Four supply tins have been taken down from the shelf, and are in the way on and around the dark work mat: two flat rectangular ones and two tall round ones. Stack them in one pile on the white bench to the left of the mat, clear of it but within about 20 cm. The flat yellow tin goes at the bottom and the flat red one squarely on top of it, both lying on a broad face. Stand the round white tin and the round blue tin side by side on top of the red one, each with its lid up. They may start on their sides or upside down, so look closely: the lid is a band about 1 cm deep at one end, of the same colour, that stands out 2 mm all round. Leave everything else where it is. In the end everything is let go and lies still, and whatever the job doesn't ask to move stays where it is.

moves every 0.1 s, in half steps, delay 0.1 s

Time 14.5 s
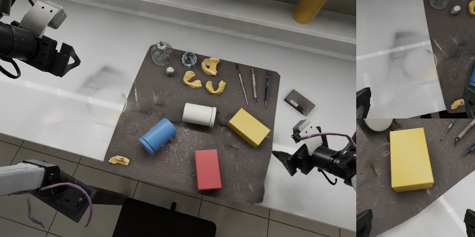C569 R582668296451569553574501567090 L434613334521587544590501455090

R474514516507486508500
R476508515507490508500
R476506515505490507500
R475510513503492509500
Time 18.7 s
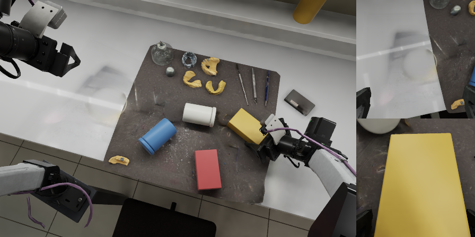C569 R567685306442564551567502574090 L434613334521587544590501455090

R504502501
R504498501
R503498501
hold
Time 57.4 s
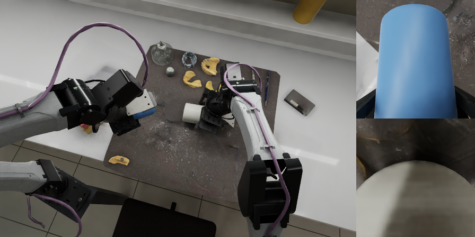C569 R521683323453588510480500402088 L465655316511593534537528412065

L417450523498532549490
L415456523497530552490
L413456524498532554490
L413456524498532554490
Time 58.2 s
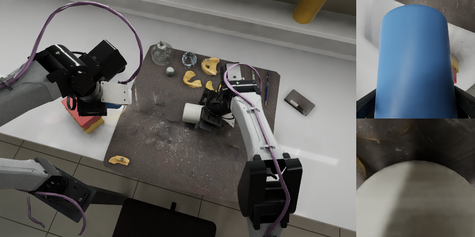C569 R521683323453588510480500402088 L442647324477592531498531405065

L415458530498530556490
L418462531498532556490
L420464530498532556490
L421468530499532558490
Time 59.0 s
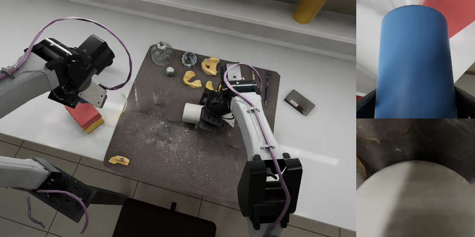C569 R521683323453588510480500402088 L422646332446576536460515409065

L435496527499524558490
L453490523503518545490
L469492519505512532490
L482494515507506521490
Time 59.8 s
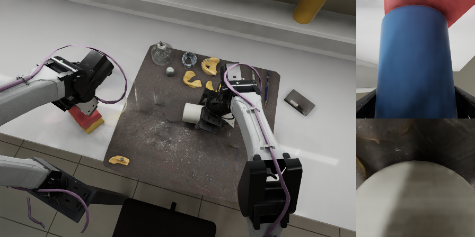C569 R521683322453588510480500402088 L415654335437566541448503415065

L490490501501498510490
L490494497498498507490
L491500493496500506490
L493500492
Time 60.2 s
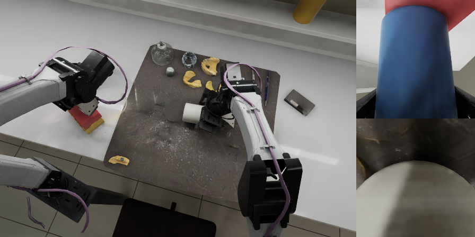C569 R521683322453588510480500402088 L415654335436565541447503415065

L493500492
L493500492
L493500492
L493500492
L493500492
L493500492
L493500492
L493500492
L495500493
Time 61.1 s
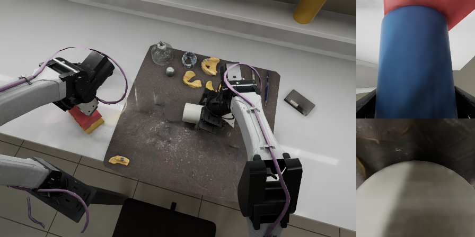C569 R521683322453588510480500402088 L415654335436565541447502415065

L496500495
L499500496
hold
hold
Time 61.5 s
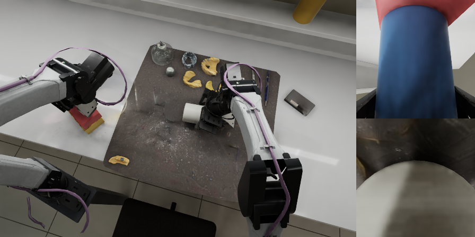C569 R521683322453588510480500402088 L414654335435564540447500415065

R501498502501500502462 L500500500500500500525
R501500502501500502462 L500500500500500500525
R500498500501500502479 L500500500500500500518
R498500501500500500487 L503498503
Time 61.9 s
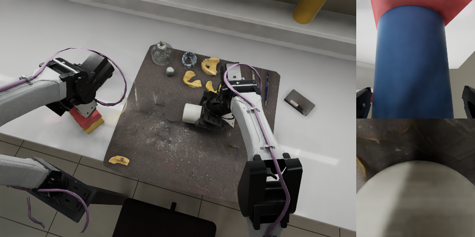C569 R521683322453588510480500402065 L414654334435564539448499415089

R498498501500500500486 L504498505
R498500501500500500486 L504498505
R494472508508500504490 L513488500
R489446517513498508490 L521476495
R474420517522490503490 L528464490
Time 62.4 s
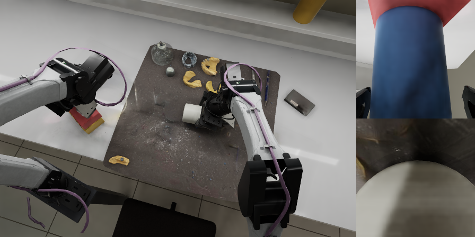C569 R521682322453588510480500402065 L414654333434564539448498414089

R460396518531480498490 L532456489
R464406517530480496490 L522466490
R453416518535474492490 L520468485
R453434518538470487490 L523464481
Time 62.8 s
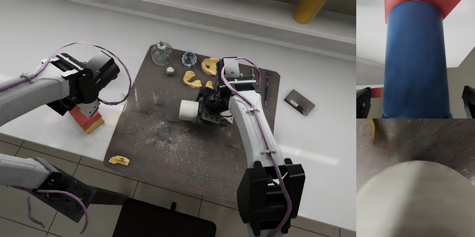C569 R516672323453587514488510401065 L418649332434564540448500414089

R454450520543466483490 L539448478
R450456522547464482490 L548434475
R463464521540472486490 L536448477
R463460528542472485490 L535448473500492489500
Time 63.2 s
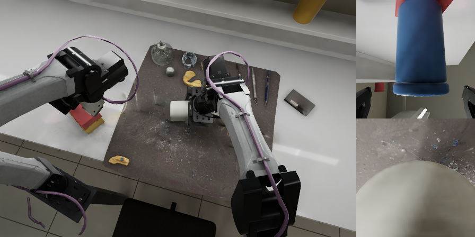C569 R508669321457589517505522402065 L425640331436564543446502416089

R461456533545472484490 L534444471501486485500
R452452532551468482490 L527446480503478473500
R441446531555464483490 L510456486503470467500
R435442533557462482490 L488474489503464465500
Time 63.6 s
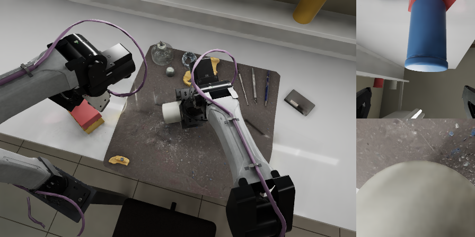C569 R502668320462589523522533408065 L430633329440569540454511412089

R435440538557462482490 L479480495502462463500
R436438541560464483490 L480480498505462460500
R437438539560464483490 L484478503508464457500
R435434538560464483490 L487476507509466454500
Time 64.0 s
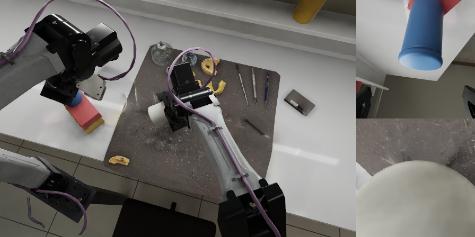C569 R493665320464588532542546422065 L425631330444578529476518405089

R429430540560464483490 L490474508513466453500
R426424543562464484490 L494472513515466452500
R425422539562464484490 L498472518517468452500
R427420538562464484490 L497470522519468451500
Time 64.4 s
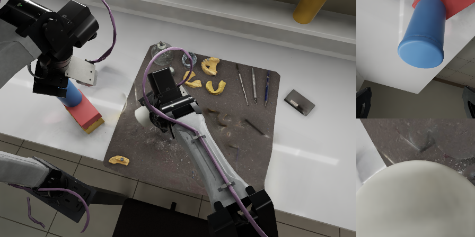C569 R482662320464584540561553441065 L420628332454586522498524403089

R427416538563466486490 L499470526519468451500
R425414539563466486490 L501468527521468450500
R424410537566466488490 L504468528523468450500
R421408536566466488490 L504468530523468450500
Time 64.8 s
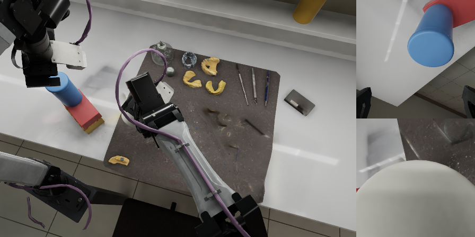C569 R472659319463580547575555464065 L416625335467592520522528406089

R420404537566464489490 L505466532523468452500
R420402537566466489490 L506462534525468451500
R420400537566466489490 L506464536525470451500
R420398537567466491490 L504466537525470451500
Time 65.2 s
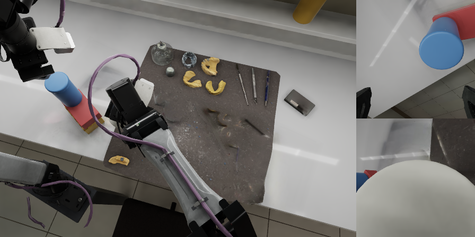C569 R462656318460575554585552490065 L413623337481596520545527415089

R416398538567466491490 L507466538525470451500
R416398540568466493490 L508462540526468453500
R414402539568466493490 L508462542528468452500
R416412538565466492490 L506462542528468452500
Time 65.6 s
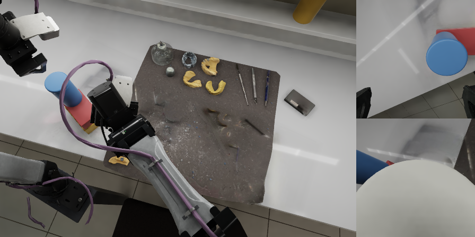C569 R452648318454566559588544518065 L410620340495597525565522427089

R417422535562466491490 L506462542528470452500
R418432533562466491490 L505456545528470454500
R421436530561466491490 L505452545530470453500
R421436530562466491490 L503448545530470453500
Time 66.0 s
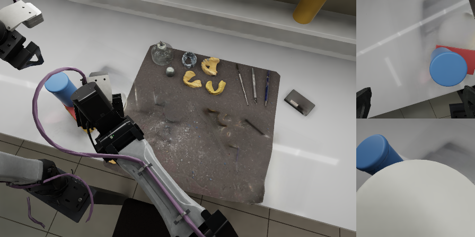C569 R443644318449560562586531542065 L407619342508595531581512443089

R419432528563466493490 L501448544530470453500
R416432527564466495490 L507454538526482465500
R415436523564466496490 L514458533524492477500
R423466527558472501490 L518464528521500486500
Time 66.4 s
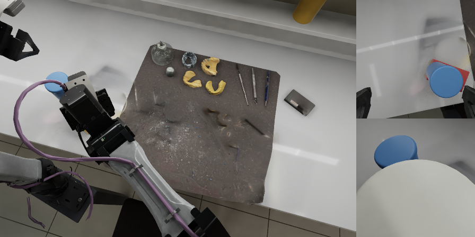C569 R435642318443553563579512561065 L406617345518591537590501456089

R432492530548480504490 L515466524520502491500
R446512534537488508490 L512468523519504493500
R457520534529494511490 L510468524520504495500
R467518526520496510490 L509472518516504497500
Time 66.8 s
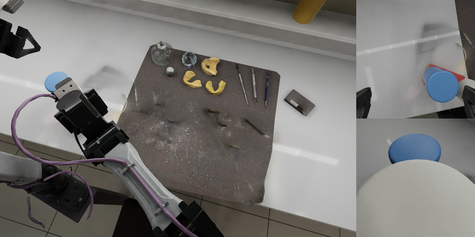C569 R430649320440550563573502568065 L407615346520589541590499456089

R475512519516498509490 L507480513512502498500
R478502516514498510490 L504488505506502500500
R480502515512498511490 L502492499
R480504515512498509490 L501496497
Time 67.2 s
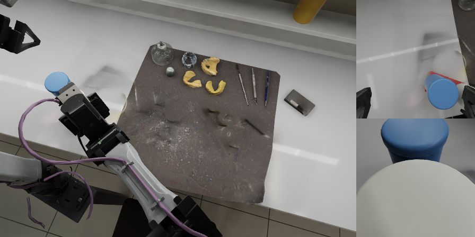C569 R430654320441552562573501569065 L408613348522587545590500455089

R480508515512500509490 L501498497
R482510515509500507490
R482510515509500507490
R482506515509500507490
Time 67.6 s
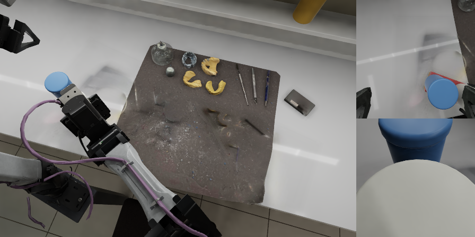C569 R430657319442554561573501569065 L408612348522587545590501455089

R482504515509500507490
R483506512509500507490
R483506512509500507490
R484504514509500507490
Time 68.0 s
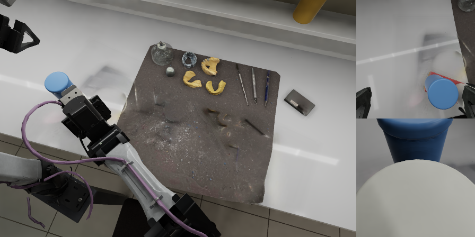C569 R430658319442555560573501569065 L408612348522587545590501455089

R484504514509500507490
R483504512509500507490
R483504512509500507490
R484504514509500507490
R483504512509500507490
R485504512508500506490
R489504506506500504490
R494502502
